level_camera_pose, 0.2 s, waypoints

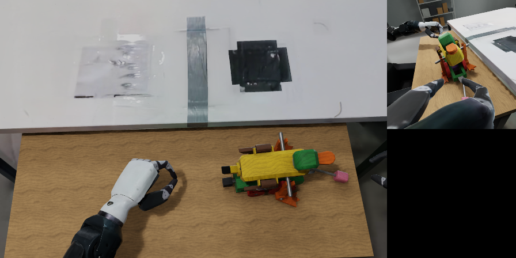R 371 819 286, -93 33 13, 19 15 97, 31, tips 0 102 170, 1 151 187, -13 98 116, -31 103 119, -51 105 116. L -36 876 287, 90 39 20, 1 -46 89, 0, tips 37 100 170, 37 122 179, 37 94 119, 53 96 115, 70 102 112. Camera 905, 0 91 42, 100 0 0
R593705321407533513519515597031t500500500i500500500m500500500r500500500l500500500 L491719322590539520501454589000t500500500i500500500m500500500r500500500l500500500

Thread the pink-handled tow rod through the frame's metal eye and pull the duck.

R593705321406533513519517597037
